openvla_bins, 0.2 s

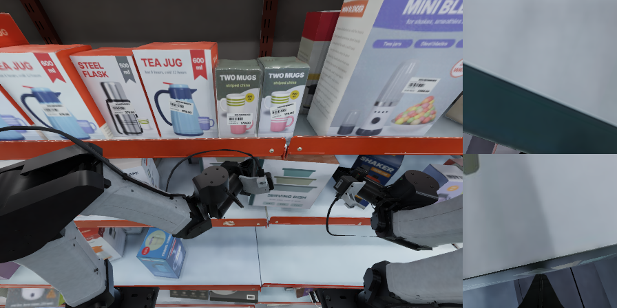R 297 40 523, -65 -51 56, 25 -84 -47, 0. L 56 24 518, 52 -56 64, 34 83 45, 0. Camera 883, -1 -77 -64

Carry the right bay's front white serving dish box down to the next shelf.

128 122 124 127 134 134 0 116 120 127 128 127 125 0
